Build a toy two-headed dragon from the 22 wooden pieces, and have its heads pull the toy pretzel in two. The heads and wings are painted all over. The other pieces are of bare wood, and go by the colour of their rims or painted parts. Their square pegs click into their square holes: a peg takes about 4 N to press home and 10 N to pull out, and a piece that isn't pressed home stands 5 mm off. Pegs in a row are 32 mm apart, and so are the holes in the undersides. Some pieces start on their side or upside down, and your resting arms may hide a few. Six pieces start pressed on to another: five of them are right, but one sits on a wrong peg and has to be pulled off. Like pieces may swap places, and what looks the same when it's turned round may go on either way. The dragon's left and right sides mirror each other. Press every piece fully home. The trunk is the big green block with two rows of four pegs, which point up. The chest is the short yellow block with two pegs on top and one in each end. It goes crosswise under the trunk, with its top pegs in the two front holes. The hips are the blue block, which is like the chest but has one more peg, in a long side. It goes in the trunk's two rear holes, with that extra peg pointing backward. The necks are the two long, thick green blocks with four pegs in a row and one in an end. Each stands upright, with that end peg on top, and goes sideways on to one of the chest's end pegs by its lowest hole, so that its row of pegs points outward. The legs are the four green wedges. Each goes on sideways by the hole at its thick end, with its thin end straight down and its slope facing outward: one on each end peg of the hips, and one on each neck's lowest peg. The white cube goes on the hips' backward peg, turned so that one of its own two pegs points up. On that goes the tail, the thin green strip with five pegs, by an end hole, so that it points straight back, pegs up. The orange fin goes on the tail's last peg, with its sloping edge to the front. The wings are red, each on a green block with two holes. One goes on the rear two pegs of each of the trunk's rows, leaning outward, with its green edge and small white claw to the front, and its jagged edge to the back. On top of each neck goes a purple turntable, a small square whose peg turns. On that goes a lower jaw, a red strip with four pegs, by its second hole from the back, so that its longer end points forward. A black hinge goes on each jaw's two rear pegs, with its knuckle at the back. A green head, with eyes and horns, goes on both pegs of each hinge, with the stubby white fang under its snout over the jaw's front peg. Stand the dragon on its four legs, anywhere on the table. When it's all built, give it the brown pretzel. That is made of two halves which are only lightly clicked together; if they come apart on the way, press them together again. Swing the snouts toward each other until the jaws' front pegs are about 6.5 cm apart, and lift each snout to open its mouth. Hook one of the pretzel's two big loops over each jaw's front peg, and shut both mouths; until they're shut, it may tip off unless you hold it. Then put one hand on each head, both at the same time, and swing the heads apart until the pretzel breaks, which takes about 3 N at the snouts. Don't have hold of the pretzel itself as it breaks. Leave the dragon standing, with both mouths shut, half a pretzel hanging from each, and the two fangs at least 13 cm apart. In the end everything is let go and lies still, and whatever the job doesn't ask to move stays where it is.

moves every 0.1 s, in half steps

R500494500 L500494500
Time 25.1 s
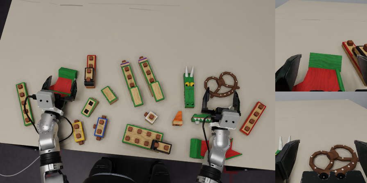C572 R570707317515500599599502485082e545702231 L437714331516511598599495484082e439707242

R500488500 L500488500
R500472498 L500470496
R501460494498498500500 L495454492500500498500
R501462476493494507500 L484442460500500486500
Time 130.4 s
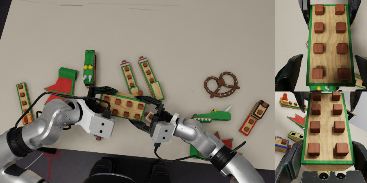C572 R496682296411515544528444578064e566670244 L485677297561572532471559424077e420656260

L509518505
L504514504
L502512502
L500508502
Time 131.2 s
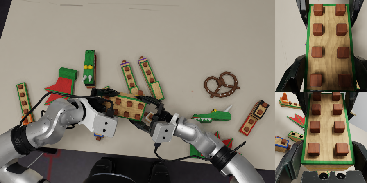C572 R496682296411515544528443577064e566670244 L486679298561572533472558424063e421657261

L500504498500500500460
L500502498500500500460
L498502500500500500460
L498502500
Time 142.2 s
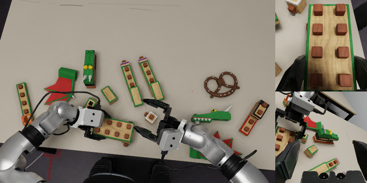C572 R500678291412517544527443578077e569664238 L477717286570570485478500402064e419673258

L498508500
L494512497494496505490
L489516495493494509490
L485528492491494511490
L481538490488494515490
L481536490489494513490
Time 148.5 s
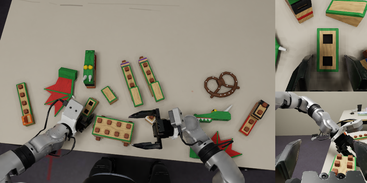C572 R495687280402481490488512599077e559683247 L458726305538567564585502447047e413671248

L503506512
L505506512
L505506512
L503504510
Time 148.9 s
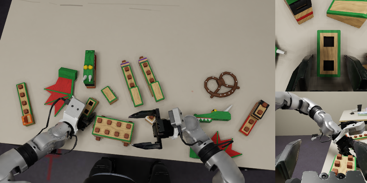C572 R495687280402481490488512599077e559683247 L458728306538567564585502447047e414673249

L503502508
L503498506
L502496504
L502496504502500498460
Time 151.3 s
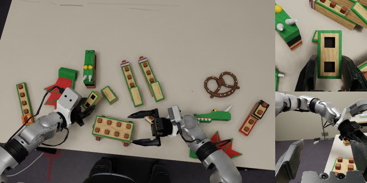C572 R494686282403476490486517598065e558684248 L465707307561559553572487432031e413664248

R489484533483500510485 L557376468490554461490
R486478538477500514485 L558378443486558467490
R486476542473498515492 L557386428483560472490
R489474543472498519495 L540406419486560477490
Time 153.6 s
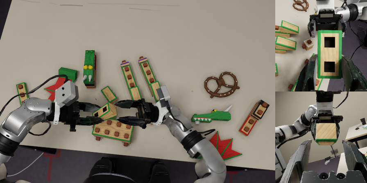C572 R485677292409459498481538590046e549686255 L478678289591541502518464408031e414659250

R482494498
R486496498
R486496498
R484496498
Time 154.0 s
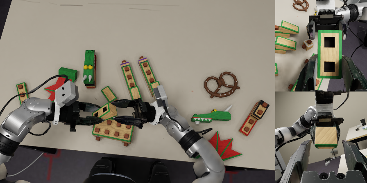C572 R483676292409458499481539590046e548686256 L478678289591541502518464408031e414659250

R486496498
R488498497
R490500497
R494500497
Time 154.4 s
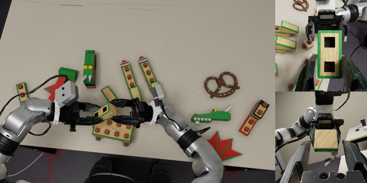C572 R481675292409458499481538590046e548686256 L478678289591541502518464408031e414659250

R496502496
R498502496502500498460
R498504498502500498460
R498504498502500498468
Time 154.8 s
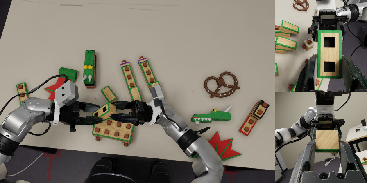C572 R481675292409458499481538590031e548686256 L477678289591541502519464408031e414659250

R498504498502500498470
R498504498502500498470
R498502498500500500470
hold
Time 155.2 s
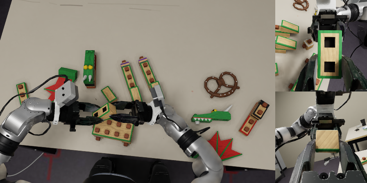C572 R480675292409459498481537591031e548686256 L477679289591542502519464408031e414659250

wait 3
L502500500500500498515
L502500500500500498515
L502498498500500498514
L500502496
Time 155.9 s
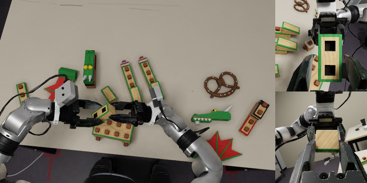C572 R480675292409459498481537591031e547686256 L478678290591541503519465408045e414659250

L500502498
L498504498
hold
L494498499
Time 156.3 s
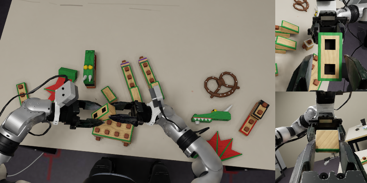C572 R480675292409459498481537591031e547686256 L477679289591541503519464409045e414659250

L488494499
R502500502 L474488499
L462484502
R511504511505516489490 L456504507507508509500
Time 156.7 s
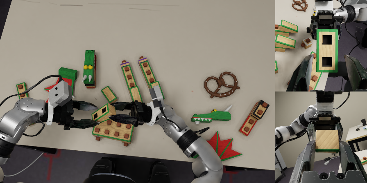C572 R480676292409459499482538591031e548686256 L473676288591540501517463409045e413657249

R518508520510530481490 L461528508510516517500
R523508524517544474490 L475554507514524521512
R519502526523550471490 L487568505516526522512
R517498528525554471490 L496570502522526520517
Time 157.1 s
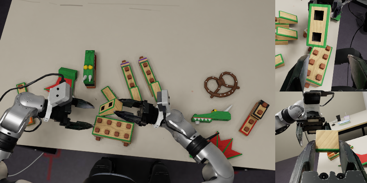C572 R485678296406474521512532594031e554684252 L470684289587549492507472404059e414660251

R511496531525556471490 L500568498524524520511
R507494531525558473490 L503562494526522515515
R505494532525558473490 L507558491528522513510
R503492530525558471490 L513556491526522513508
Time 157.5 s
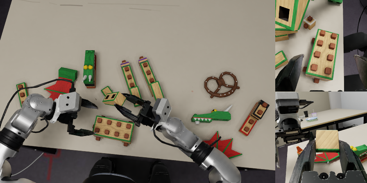C572 R486678302414485549547516587031e557683249 L471695288581557489497485401076e415663253

R503496530523558471490 L515556492526522515500
R503502530523558467490 L519556492522522518500
R503502530523558467490 L519558494520522520500
R503502528523552467490 L522560496516522520500
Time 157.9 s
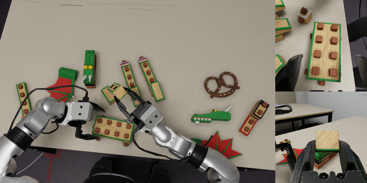C572 R487679307434493574575495566031e556683251 L474704286575565486485496401077e416667255

R505504526521546470490 L524560497514522519500
R506502517514528480490 L518546498509514513500
R505500508507514491490 L508532501505506510500
R502496502504504498490 L500516502505500506500
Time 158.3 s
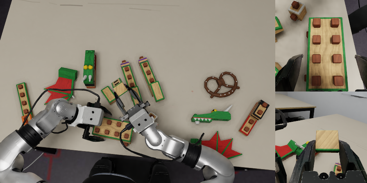C572 R488680310445495584583484553031e554683253 L477711286569570483478499403077e419670258

R500494500 L500508502
R498494500 L500504502
R498492500 L498504500
R500494500
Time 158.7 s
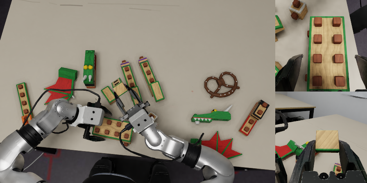C572 R487680310445494584583483553031e554683253 L477711286569571484478499402077e419671258

R500496500
hold
hold
hold
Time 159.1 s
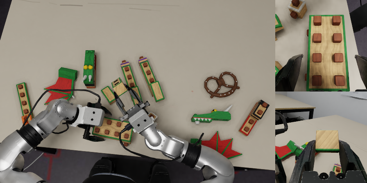C572 R487680310445494584583482553031e554683253 L477711286568571484478499402077e419671258

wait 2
L510512499500500498500
L518522500500498496500
L516522498
L510522499
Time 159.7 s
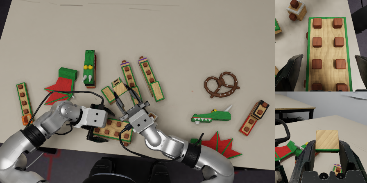C572 R487679310446494584583482553031e554683253 L480714286570570484478500402077e420673259

L508520499
L510520499
L506518499
L506518497
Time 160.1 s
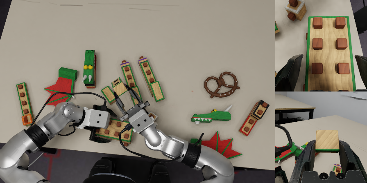C572 R487679310446494584583482553031e554683253 L481717286570570485478500402077e420674260

L506518497
L506516497
L504512500
L504510500
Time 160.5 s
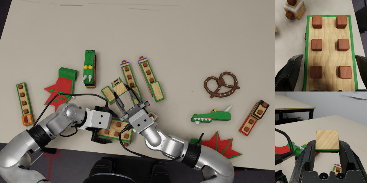C572 R487679310446494584583482553031e554683253 L482719285570570485478500402077e421675260

L502508498
L500506498
L500504498498498500460
L500504500498498500460
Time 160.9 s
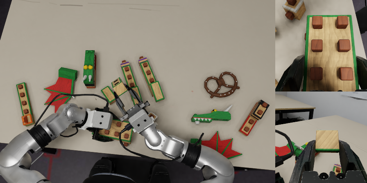C572 R487679310446494584583482553031e554683253 L483719285570570485478501402064e421676260

L500504498498498500460
L500504498498498500460
L500504498498500500460
L500504498498500500460
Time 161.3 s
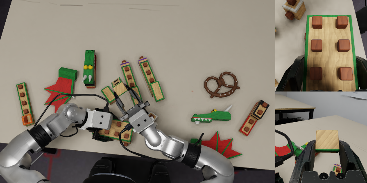C572 R487679310446494584583482553031e554683253 L483719285570570485478501402064e421675260

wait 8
L500498498
L500492498
L498476500
R502500500 L498460500
R516498496498498500490 L496438504501494492490
R529496491494498499490 L499420510504492483490
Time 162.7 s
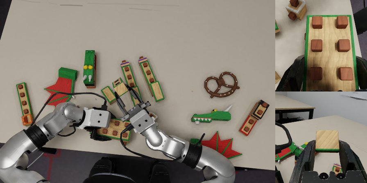C572 R489679310446494584583482553031e556682251 L481714286570570486481499402064e420673259

R570496476484498498490 L493406533503480474490
R599496465474496497490 L492394553501470468490
R604496459467504493490 L499408585494460483490
R586490459467510493490 L507428606486456500490
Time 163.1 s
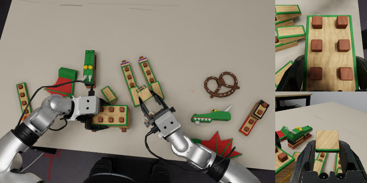C572 R507679305448509585584485552031e567672241 L480700296578562499499499400064e420668260

R556500464465516492490 L523454616482454520490
R543514473464522488490 L523474618479452530490
R507526487464518488490 L529472616491448533490
R488536497464516488490 L529462618501442530490
